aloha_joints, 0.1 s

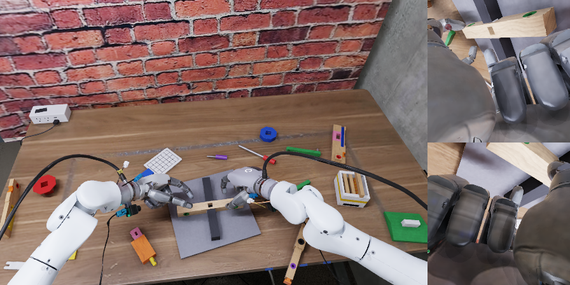R joints -45 -46 -41 -122 -38 -26 27, 491 -46 60, -1 27 -96, -100 0 1, 37, tips -60 -142 231, -56 -187 231, -26 -147 132, -5 -150 127, 11 -158 120. L joints 43 50 27 -106 -12 21 -39, 468 76 111, -51 -66 -55, 78 -8 -62, 57, tips -80 135 218, -79 203 218, -34 149 119, -14 153 120, 4 157 115. Camera 41 66 873, 64 -10 -76, -15 -99 0
[0.743, 0.871, 0.468, -1.849, -0.215, 0.358, -0.683, 0.61, -0.080, 0.135, 0.218, -0.079, 0.203, 0.218, -0.034, 0.149, 0.119, -0.014, 0.153, 0.120, 0.004, 0.157, 0.115, -0.784, -0.807, -0.720, -2.133, -0.658, -0.455, 0.477, 0.40, -0.060, -0.142, 0.231, -0.056, -0.187, 0.231, -0.026, -0.147, 0.132, -0.005, -0.150, 0.127, 0.011, -0.158, 0.120]

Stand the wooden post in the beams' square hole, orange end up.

[0.743, 0.871, 0.468, -1.849, -0.215, 0.358, -0.683, 0.64, -0.080, 0.136, 0.218, -0.079, 0.202, 0.218, -0.034, 0.149, 0.120, -0.014, 0.153, 0.120, 0.004, 0.157, 0.115, -0.808, -0.838, -0.675, -2.171, -0.606, -0.452, 0.462, 0.43, -0.060, -0.143, 0.231, -0.056, -0.186, 0.231, -0.026, -0.147, 0.132, -0.005, -0.150, 0.127, 0.011, -0.158, 0.120]
